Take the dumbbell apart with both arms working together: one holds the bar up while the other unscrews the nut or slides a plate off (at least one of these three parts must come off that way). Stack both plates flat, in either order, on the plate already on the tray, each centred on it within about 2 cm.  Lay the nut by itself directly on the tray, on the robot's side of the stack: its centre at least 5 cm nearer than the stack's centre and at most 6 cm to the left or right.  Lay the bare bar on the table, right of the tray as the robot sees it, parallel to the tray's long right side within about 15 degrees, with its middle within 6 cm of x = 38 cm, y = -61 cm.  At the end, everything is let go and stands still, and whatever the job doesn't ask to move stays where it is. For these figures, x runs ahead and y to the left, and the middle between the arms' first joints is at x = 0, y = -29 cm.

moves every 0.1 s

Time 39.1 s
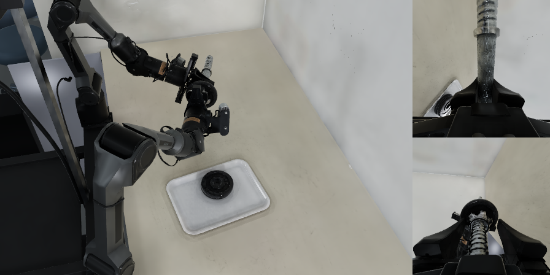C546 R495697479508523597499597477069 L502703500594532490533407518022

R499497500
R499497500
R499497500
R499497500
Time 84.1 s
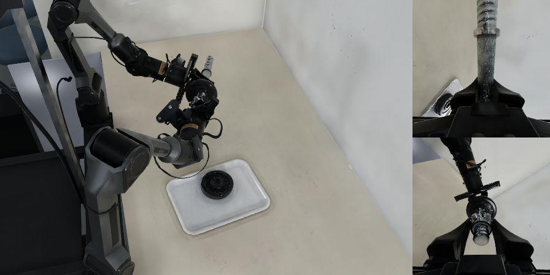C546 R493694471509522597556418514046 L502702499594532490533407518022

R499499500491485430500
R499499500491485429500
R499499500491485430500
R500499500491485430500
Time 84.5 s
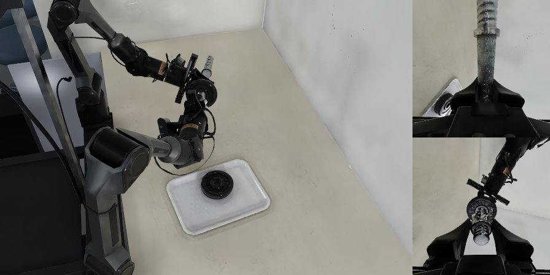C546 R493695471509522597478405523046 L502702499594532490533407518022

R500499500491485430500
R500499500491485430500
R500499500496495475539
R500499500502504520539
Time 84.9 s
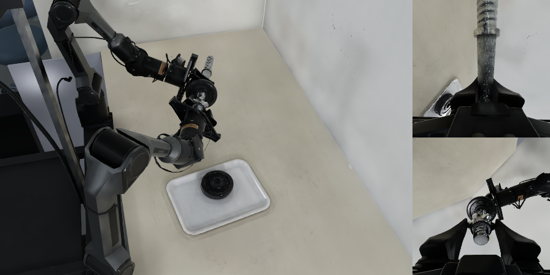C546 R493695471508522597429433521068 L502702499594532490533407517022

R500499500505511555525
R500499500507514567505
R500499500507514571500
R500499500508514571500
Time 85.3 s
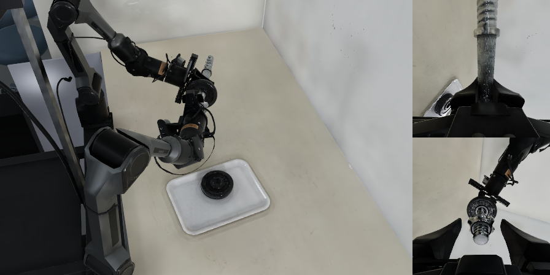C546 R493695471508523597483404524083 L502702499594532490533407517022

R500499501508515572500
R499499501508514571500
R500499500508515572500
R500499500508515572500
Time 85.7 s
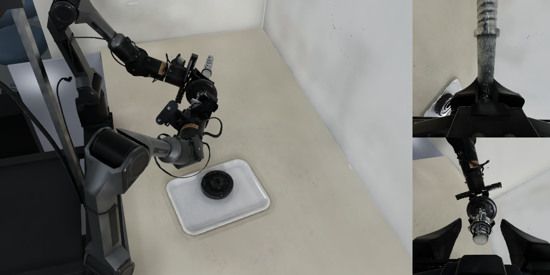C546 R493694471508523597567427512083 L502702499594532490533407517022

R500499500508515572500
R500499500508515572500
R499499500508515572500
R499499500509515572500
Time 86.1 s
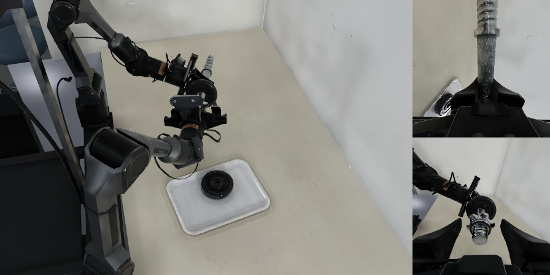C546 R494694471508523597600497492083 L502702499594532490533407517022

R499499501509515572500
R499499501509515572500
R499498501509515572493
R499499500508514572493
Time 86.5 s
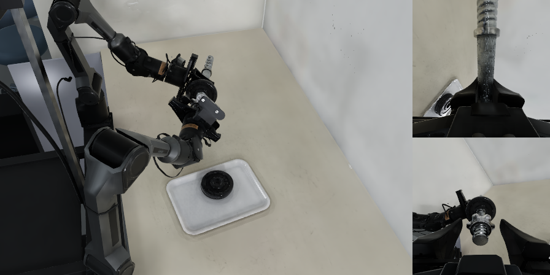C546 R494694471508522597568570478079 L502702499594532490533407517022

R499499500508514571480
R499499500508514571483
R499499500502505525472
R499499500497496479479
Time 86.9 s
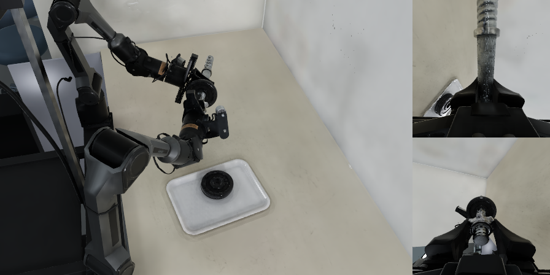C546 R494694471508522597517596477048 L502702499594532490533407517022

R499499499493489445491
R499499499492486433494
R499499499492486430494
R499499499492485429494
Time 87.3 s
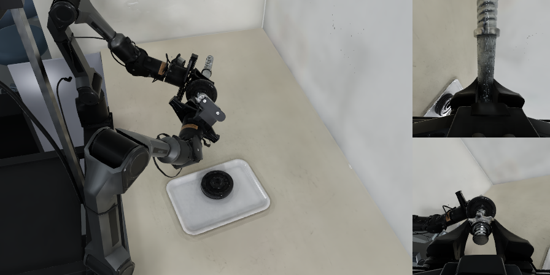C546 R494694471508522597578559480046 L502702499594532490533407517022

R499499499491485429504
R499498500492485430500
R498498500492485429500
R499498499492485429500
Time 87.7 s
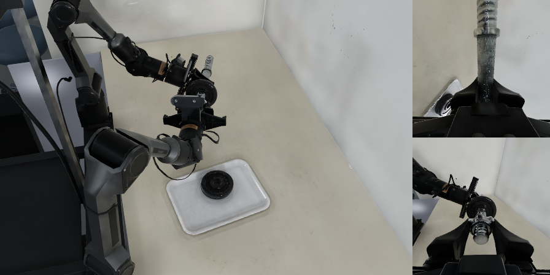C546 R493694471509523597599484495046 L502702499594532490533407517022

R499498499492485429500
R499499499491485429500
R499498499491485429500
R499498499491485429500
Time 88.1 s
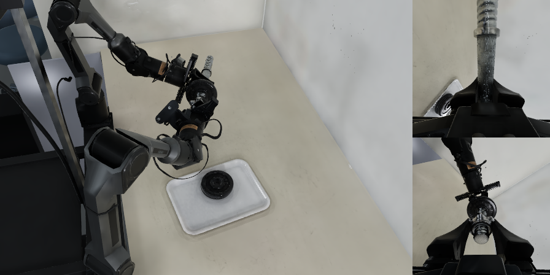C546 R493694471509523597556418514046 L502702499594532490533407518022

R499498499491485430500
R500499499491485430500
R500499500491485429500
R500499500491485429500
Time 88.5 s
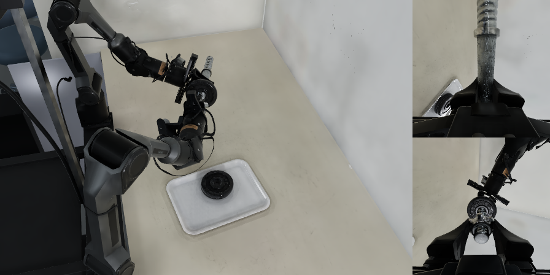C546 R493695470509522597478405524046 L502702499594532490533407518022

R500498500491485429500
R500498500491485429500
R500498500494490452500
R500498500497495475500
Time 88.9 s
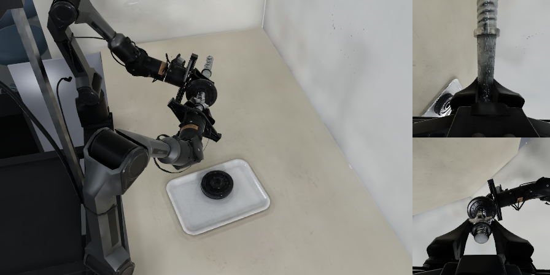C546 R493695470508522597421442520046 L502702499594532490533407518022

R500498500499498492500
hold
hold
hold
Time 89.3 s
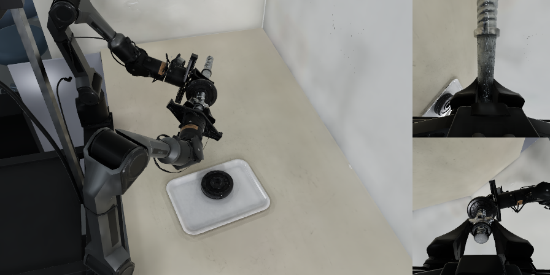C546 R493695470508522597419445519046 L502702499594532490533407518022

R500499500502505523538
R500499500505509545538
R501499500507513563525
R501499500507514569505
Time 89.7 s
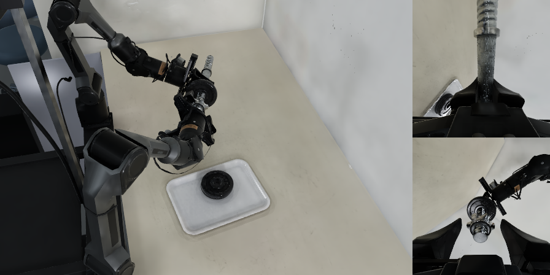C546 R493695470508523597455414524083 L502702499594532490533407517022

R500499501508514570500
R500499500508515570500
R501499501508515570500
R501499500508515571500
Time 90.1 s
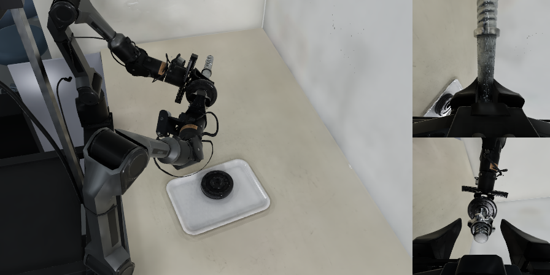C546 R493694470508523597532407520083 L502702499594532490533407517022

R502498500509515572500
R501498500509515572500
R500498501509515571500
R501499500509515571500
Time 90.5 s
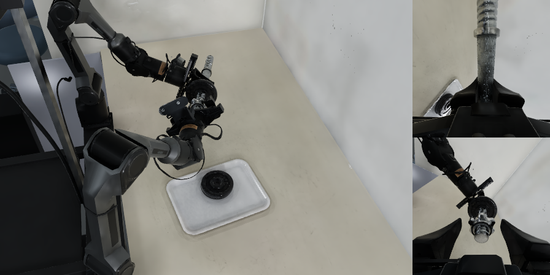C546 R493694470507523597590457503083 L502702499594532490533407517022

R501499500508516572500
R501500500508516572500
R501500500508516572500
R501500500508516571500
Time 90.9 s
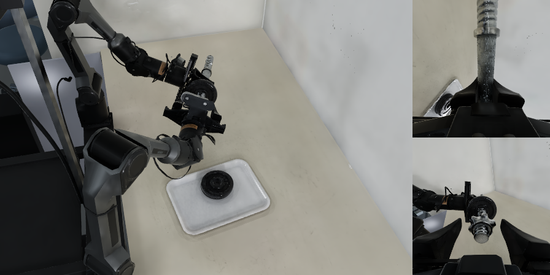C546 R493693470507523597592535485083 L502702499594532490533407517022

R501501499508515571494
R501501499508515571494
R501501499508515570480
R501501499507515570482
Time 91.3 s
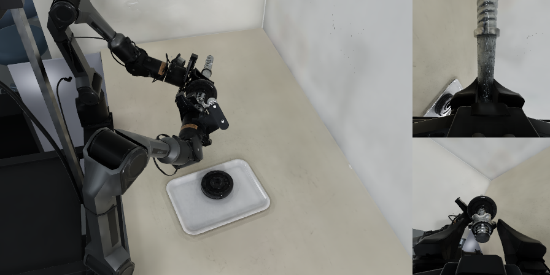C546 R493693470507522597545586477068 L502702499594532490533407517022

R501501499502506525472
R501501499497497480479
R501501499494490445491
R500499499493487433494
